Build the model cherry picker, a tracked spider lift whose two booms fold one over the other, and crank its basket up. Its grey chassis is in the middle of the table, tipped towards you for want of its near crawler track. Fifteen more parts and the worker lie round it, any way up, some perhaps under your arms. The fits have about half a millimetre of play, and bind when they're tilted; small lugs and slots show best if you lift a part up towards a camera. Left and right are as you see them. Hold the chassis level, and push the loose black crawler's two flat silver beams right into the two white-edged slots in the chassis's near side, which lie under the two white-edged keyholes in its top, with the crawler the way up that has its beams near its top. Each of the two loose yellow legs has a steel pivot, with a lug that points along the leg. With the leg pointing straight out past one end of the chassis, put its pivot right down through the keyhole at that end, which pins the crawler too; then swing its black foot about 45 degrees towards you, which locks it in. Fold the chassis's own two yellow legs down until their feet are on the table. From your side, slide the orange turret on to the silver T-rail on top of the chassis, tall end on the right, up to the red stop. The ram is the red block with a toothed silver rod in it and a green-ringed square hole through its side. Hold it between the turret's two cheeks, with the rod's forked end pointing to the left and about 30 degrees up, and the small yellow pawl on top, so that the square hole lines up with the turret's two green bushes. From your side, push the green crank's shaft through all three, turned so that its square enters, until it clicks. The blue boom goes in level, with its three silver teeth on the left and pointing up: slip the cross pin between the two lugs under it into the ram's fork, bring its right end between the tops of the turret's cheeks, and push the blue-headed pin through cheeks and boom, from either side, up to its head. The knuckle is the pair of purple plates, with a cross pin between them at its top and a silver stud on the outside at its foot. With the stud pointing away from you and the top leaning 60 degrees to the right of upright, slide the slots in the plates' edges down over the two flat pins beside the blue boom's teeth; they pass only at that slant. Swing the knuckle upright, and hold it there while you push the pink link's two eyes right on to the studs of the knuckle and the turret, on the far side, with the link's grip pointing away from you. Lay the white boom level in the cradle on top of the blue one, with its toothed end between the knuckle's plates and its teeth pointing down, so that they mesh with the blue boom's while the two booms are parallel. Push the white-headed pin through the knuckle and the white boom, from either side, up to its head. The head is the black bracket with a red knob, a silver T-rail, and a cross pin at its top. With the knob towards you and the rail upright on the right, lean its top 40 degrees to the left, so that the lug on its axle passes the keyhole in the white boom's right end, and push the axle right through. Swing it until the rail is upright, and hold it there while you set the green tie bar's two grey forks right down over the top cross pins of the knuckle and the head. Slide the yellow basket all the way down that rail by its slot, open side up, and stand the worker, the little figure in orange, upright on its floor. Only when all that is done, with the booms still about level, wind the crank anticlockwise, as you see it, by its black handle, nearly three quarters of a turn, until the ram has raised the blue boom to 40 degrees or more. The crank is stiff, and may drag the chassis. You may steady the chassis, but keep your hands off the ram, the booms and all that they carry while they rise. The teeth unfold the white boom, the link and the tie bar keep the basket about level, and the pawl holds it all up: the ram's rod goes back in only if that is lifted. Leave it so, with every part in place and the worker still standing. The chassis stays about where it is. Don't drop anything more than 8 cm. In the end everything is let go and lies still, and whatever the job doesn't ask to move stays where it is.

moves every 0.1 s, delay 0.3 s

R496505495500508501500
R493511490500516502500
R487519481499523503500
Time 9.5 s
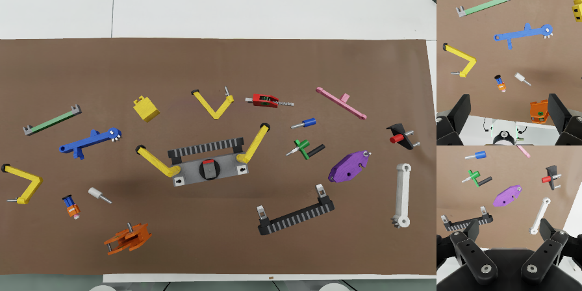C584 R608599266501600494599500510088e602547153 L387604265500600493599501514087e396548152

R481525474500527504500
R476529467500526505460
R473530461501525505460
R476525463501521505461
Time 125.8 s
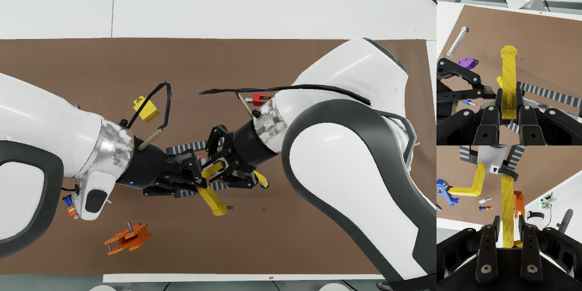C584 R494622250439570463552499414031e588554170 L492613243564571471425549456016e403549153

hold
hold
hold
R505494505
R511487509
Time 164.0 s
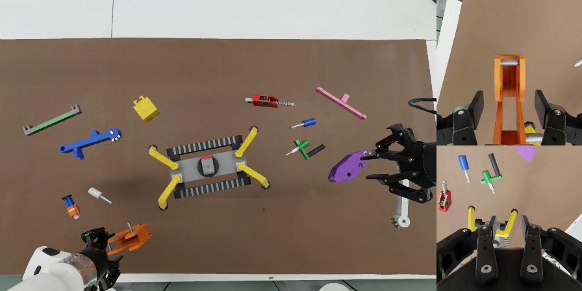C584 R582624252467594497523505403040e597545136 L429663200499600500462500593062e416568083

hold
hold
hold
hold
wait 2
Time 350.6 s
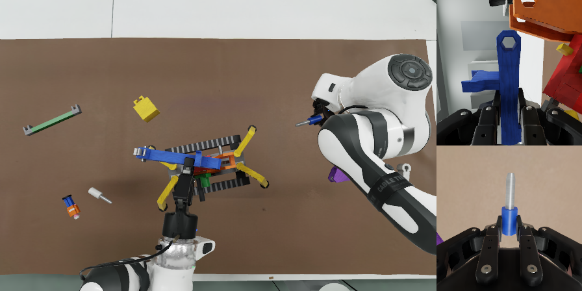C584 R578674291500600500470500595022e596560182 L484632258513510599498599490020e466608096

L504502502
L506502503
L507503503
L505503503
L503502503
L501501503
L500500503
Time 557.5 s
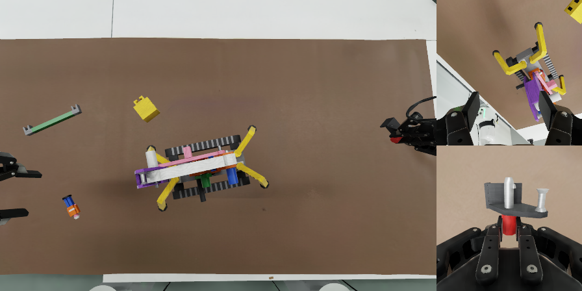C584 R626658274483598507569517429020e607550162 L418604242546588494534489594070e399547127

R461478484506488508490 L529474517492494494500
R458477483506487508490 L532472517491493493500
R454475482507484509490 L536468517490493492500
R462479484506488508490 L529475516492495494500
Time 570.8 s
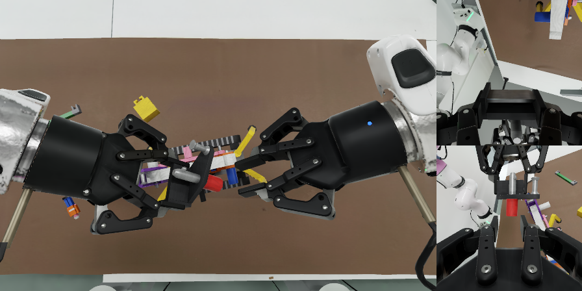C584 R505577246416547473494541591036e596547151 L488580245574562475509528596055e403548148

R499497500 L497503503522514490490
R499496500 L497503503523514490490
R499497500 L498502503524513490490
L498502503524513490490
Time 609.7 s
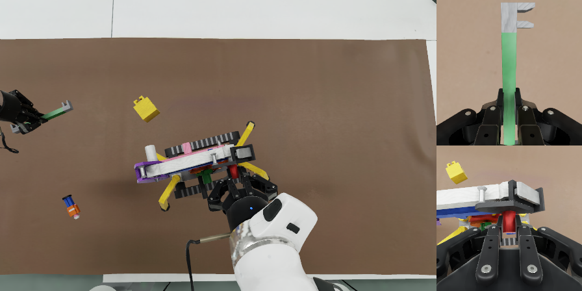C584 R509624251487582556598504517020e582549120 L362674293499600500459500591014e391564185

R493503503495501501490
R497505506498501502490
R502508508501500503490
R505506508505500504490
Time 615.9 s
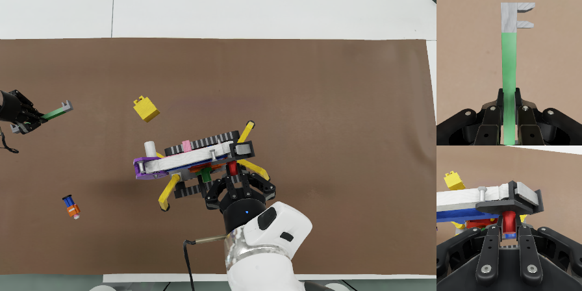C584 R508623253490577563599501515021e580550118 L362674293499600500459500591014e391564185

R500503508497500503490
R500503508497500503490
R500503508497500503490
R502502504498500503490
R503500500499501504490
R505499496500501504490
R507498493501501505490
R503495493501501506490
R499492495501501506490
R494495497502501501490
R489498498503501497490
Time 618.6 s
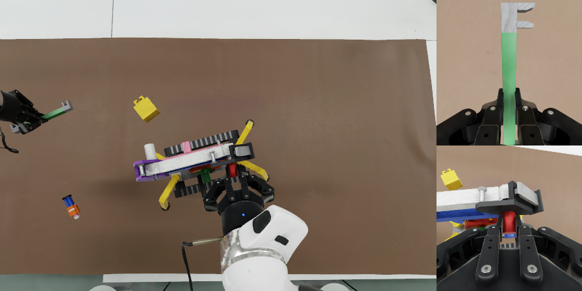C584 R508623253495577564599495514021e578550118 L362674293499600500459500591014e391564185

R499514504498499513490
R503511504497500510490
R507508504497500507490
R505505505497500504490
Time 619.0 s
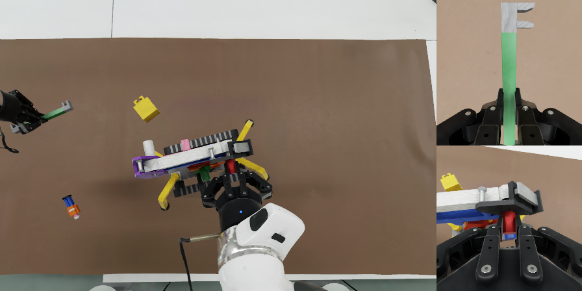C584 R507623254491574566599499514021e578550118 L362674293499600500459500591014e391564185

R503502506497500502490
R503502506497500501490
R503502506497501502490
R503502506497501502490
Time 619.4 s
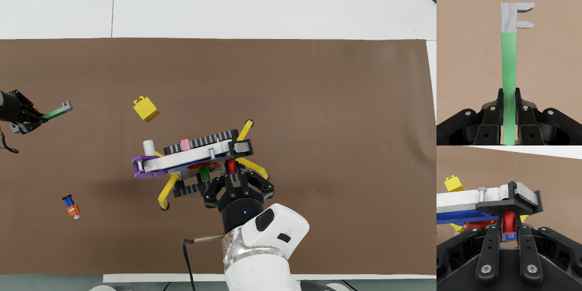C584 R507623254490574566599500515021e579550118 L362674293499600500459500591014e391564185

R503502506498500502490
R503502506498500502490
R503502506498500502490
R503502506498500502490
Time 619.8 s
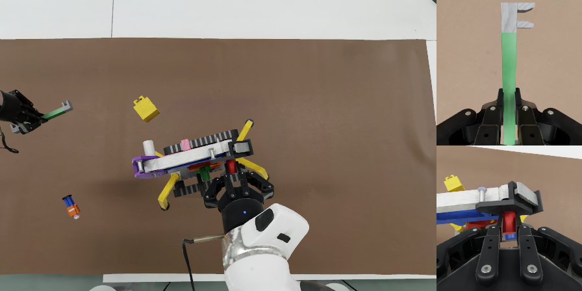C584 R507623254490574566599500515021e579550118 L362674293499600500459500591014e391564185

R503502506498500502490
R502502506
R502502505498499501490
R502501504498499500490
R502501504498498499490
R502501503498498499490
R502500503498497499490
R501500502498497499490
R501500502498497498490
R501500502498498499490
R500499502
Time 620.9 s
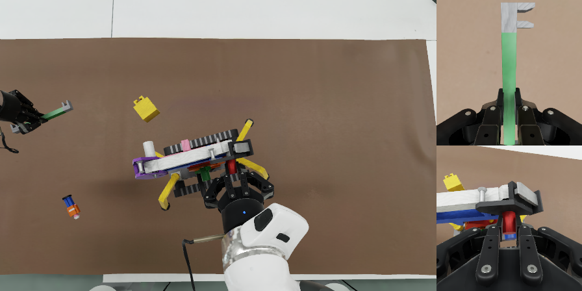C584 R508623254491575566599498516021e579550118 L362674293499600500459500591014e391564185

R500499503
R500499503
R500499503
R500499503
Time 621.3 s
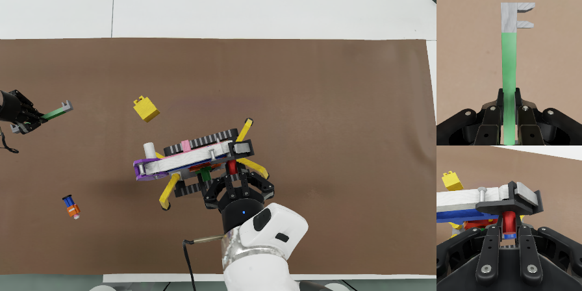C584 R508623254492575565599497516021e579550118 L362674293499600500459500591014e391564185

R500499503
R500499503
R501499501
R502499499
R503498497
R504498495
R504498496499497501490
R504498497499496501490
R503498498500496501490
R503498498500496502490
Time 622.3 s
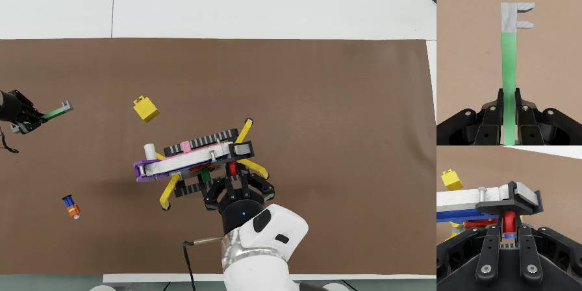C584 R508623253492576565599497517021e579550118 L362674293499600500459500591014e391564185

R503500498499496502490
R503500497499497502490
R503501497499497501490
R503502497
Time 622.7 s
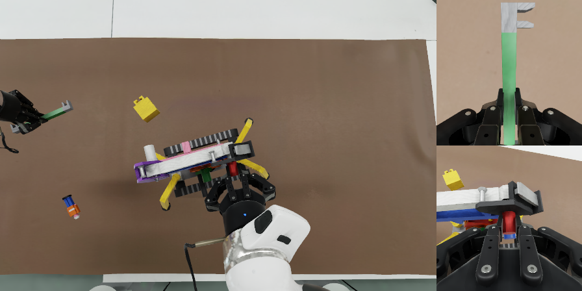C584 R508623253490575565598496519021e580550118 L362674293499600500459500591014e391564185

R502502497
R501502497
R501501498
hold
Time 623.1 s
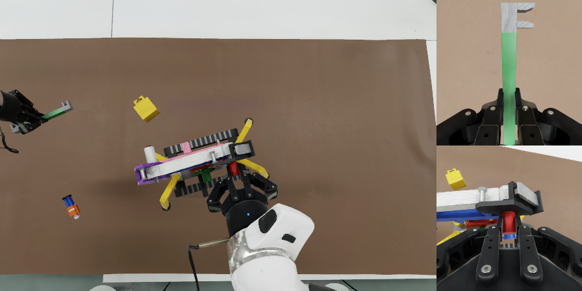C584 R509623253488576564598498521021e581549118 L362674293499600500459500591014e391564185

hold
hold
hold
hold
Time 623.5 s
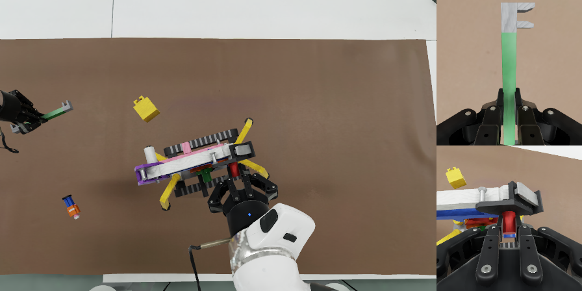C584 R509623252488576564598498522021e581549118 L362674293499600500459500591014e391564185

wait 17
R501501502
R500501504499499500490
R500501506501498502490
R499502509502499503490
R498501510501500503490
R498501510500502502490
R497500511498502501490
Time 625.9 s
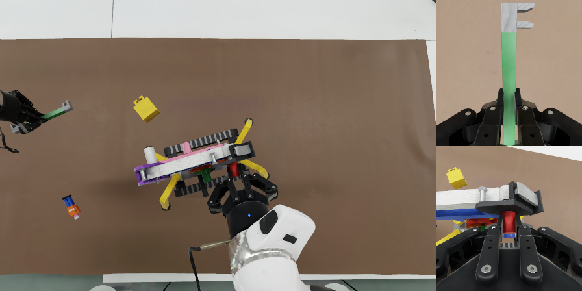C584 R509623252487575565597498522021e581549117 L362674293499600500459500591014e391564185

R497499512496502500490
R497497514496501500490
R497497516496499499490
R497499517498498500490
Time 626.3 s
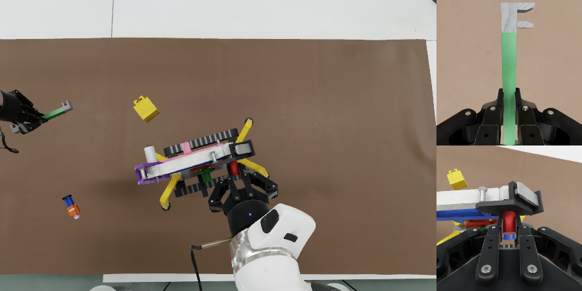C584 R509623253487575565597498522021e581550118 L362674293499600500459500591014e391564185

R497502518499497501490
R496502518499499502490
R496502519499500503490
R496502518
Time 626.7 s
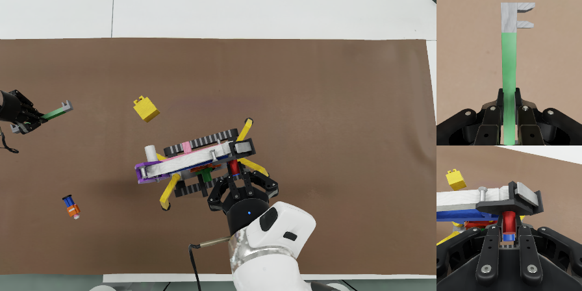C584 R509622254488575565597496523021e580550118 L362674293499600500459500591014e391564185

R496502517
R497502516
R497502516
R497502516
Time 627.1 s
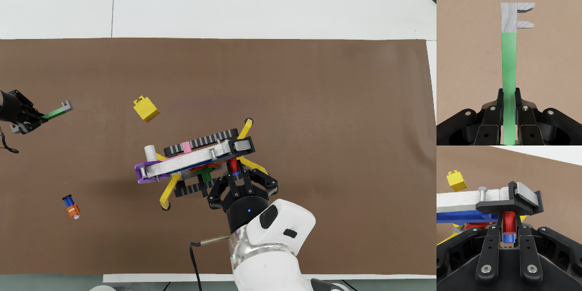C584 R508622255487575565597497523021e580549119 L362674293499600500459500591014e391564185

R497502516
R498502515
R499503513
R500500500500500500490
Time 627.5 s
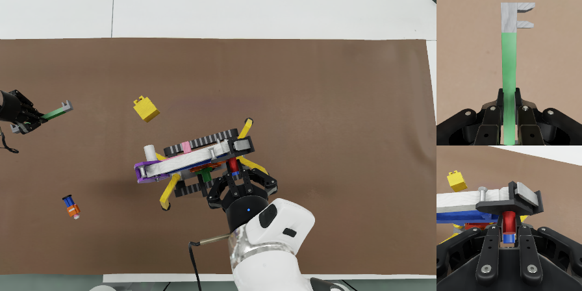C584 R508622255487575565597497523021e580549119 L362674293499600500459500591014e391564185

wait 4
R500499499499499499490
R501499498499498498490
R501498498499498497490
R501497499499497497490
R501497498498497496490
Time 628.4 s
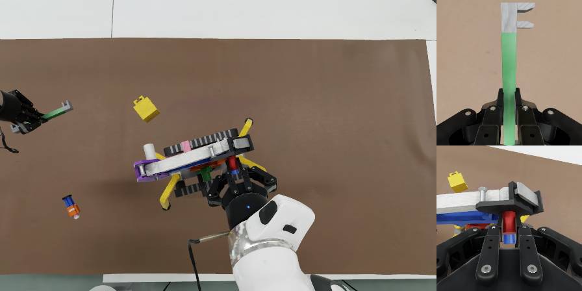C584 R508622255487575564597498523021e580549120 L362674293499600500459500591014e391564185

R501498499498497497490
R501499500498497498490
R500501502499498499490
R500502502500498500490
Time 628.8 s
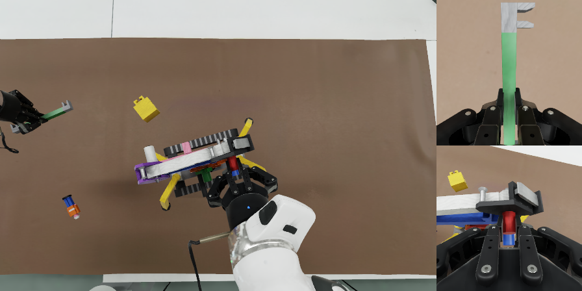C584 R508621255487576564597496525021e581549120 L362674293499600500459500591014e391564185

R499502503499500500490
R498502504
R498502505498501500490
R498502506497501499490
R499502507497500498490
R499501508497499498490
R499502508
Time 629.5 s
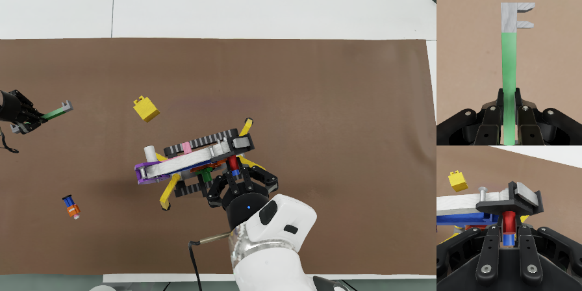C584 R508620256486576564597496525021e581549121 L362674293499600500459500591014e391564185

R500502509500499499490
R500502507
R500502507
R500502507
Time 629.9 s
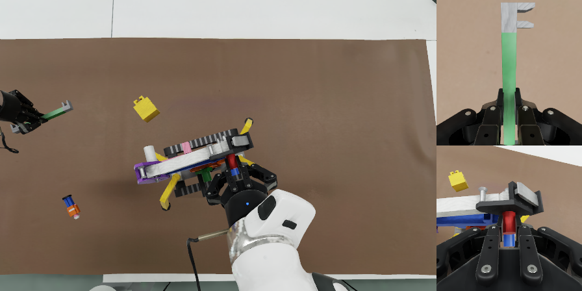C584 R507620257486577563597497525021e581549122 L362674293499600500459500591014e391564185

R500502507
R500502506
R500502506
R500502506
R500502506
R500502506
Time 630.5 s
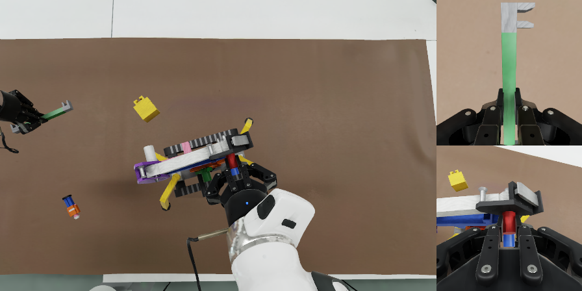C584 R508620257487576563597496526020e581549122 L362674293499600500459500591014e391564185

R499501506498500505490
R498501505496501510490
R497501505495501515490
R497501504494501518490
R498501502494500519490
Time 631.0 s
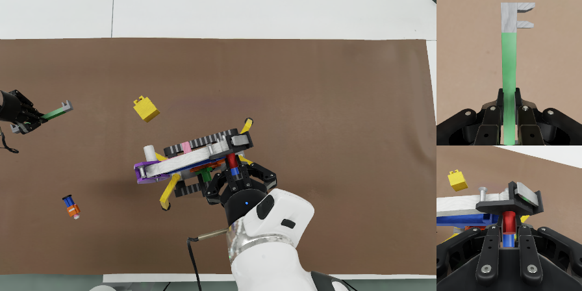C584 R507620257486576563597497526020e582548123 L362674293499600500459500591014e391564185

R499501500495500520490
R500502498496501520490
R500502497497501520490
R501502495497502519490
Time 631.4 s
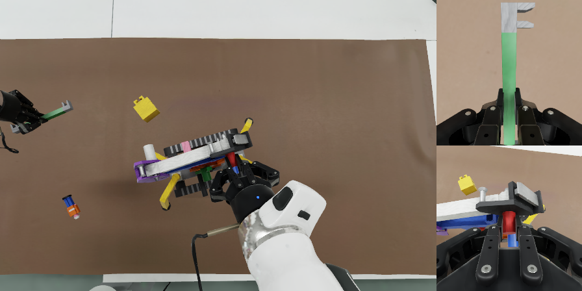C584 R507620257474577559596514524020e586547125 L362674293499600500459500591014e391564185

R501503494498502519490
R502504494498502518490
R502506493497502518490
R502509492497501517490
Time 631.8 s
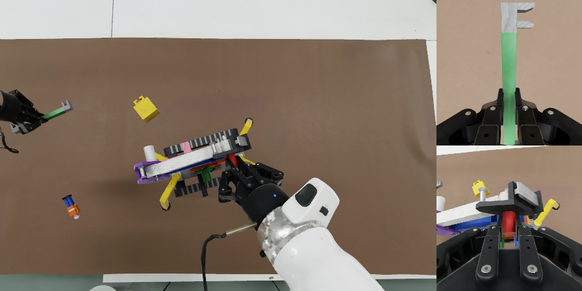C584 R507620256461572558592533521020e591546126 L362674293499600500459500591014e391564185

R501510493496501517490
R501513494496501515490
R500516496496500514490
R499517497496500512490
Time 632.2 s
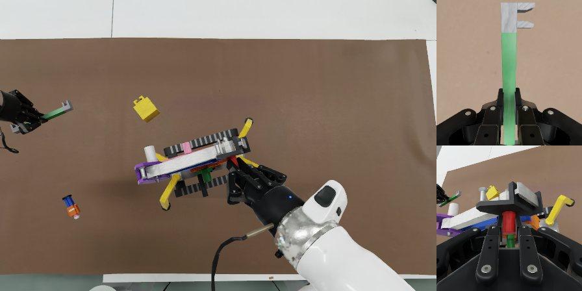C584 R508619255449564557584550519020e597545130 L362674293499600500459500591014e391564185

R497515499496500512490
R496510501497500508490
R495507501498500504490
R495506501
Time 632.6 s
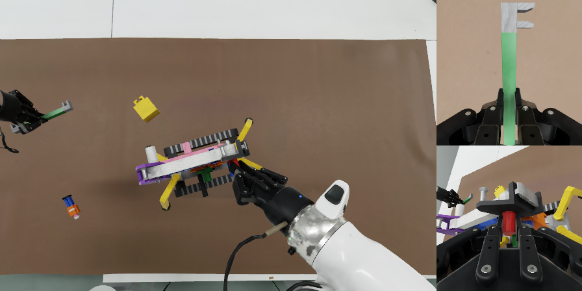C584 R509623254440558555576563516020e602545135 L362674293499600500459500591014e391564185

R495506499
R495506498
R495506498
R495506499
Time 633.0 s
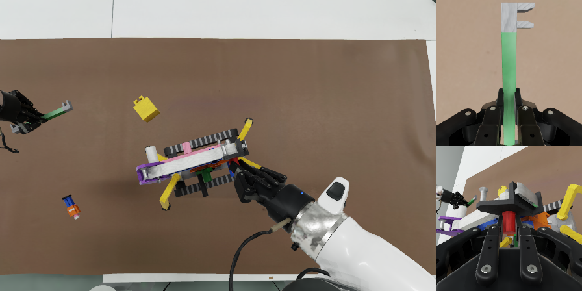C584 R509623255439557555574565516020e603545137 L362674293499600500459500591014e391564185

R496504499
R497503499
R497501499
R497501498
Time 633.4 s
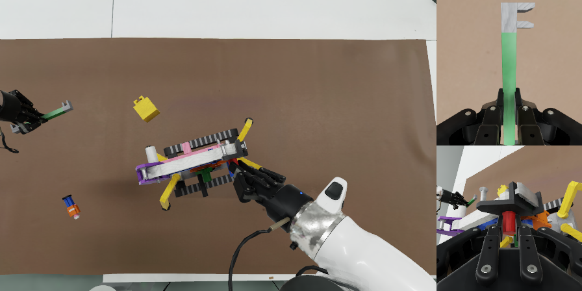C584 R509624255438557554574566515020e603545138 L362674293499600500459500591014e391564185

R498501498
R498501498
R498501498
R499500498
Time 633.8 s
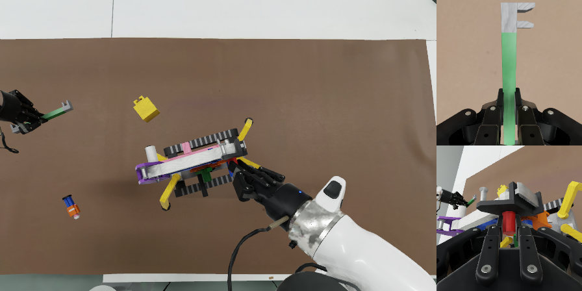C584 R509624255438557554574566515020e603545139 L362674293500600500459500591014e391564185

R499501498
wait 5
L495487499501501500490
L490474498501502500490
L485455496504508501490
L483441493506512502490
L486436489508517504490
L490438486509521505490
L494445483509523507490
